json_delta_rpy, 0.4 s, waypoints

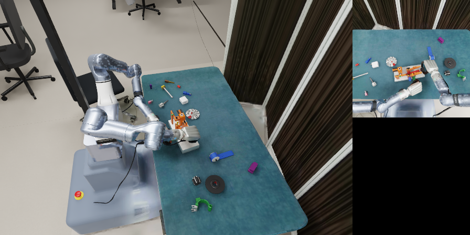R 426 -104 137, -11 64 -76, 98 18 0, 29, tips -21 97 107, -39 122 133, -34 78 77, -48 82 64, -65 80 58. L 330 -47 48, 47 6 -88, 15 -99 1, 15, tips -6 102 110, 12 113 144, 13 82 71, 32 78 72, 49 80 66. Camera 225 -829 1142, 12 65 -75, 98 -19 -1

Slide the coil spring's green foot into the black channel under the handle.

{"right": {"position": {"x": 0.0, "y": -0.2, "z": -0.3}, "rotation": {"roll": 0.0, "pitch": 0.1, "yaw": -0.1}, "grip": 0.23, "thumb": {"thumb_x": -0.1, "thumb_y": -0.1, "thumb_z": 0.2}, "index": {"index_x": 0.0, "index_y": -0.1, "index_z": 0.0}, "middle": {"middle_x": 0.1, "middle_y": 0.0, "middle_z": -0.1}}, "left": {"position": {"x": 7.0, "y": 2.4, "z": -0.7}, "rotation": {"roll": 0.1, "pitch": -0.2, "yaw": 0.1}, "grip": 0.00, "thumb": {"thumb_x": 0.0, "thumb_y": -0.1, "thumb_z": 0.3}, "index": {"index_x": 0.0, "index_y": -0.3, "index_z": -0.1}}}
